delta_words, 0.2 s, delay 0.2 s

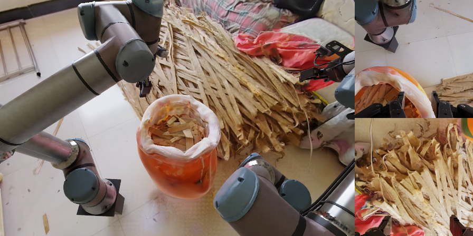R 516 521 506, 2 86 51, -100 1 1, 88. L -117 540 459, -17 98 -6, -32 0 95, 44. Camera 1265, 2 85 53, 100 -2 0

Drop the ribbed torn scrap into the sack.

L left 57 down 84 away 111 tipnear 1 ccw 14 tipleft 3 close 1
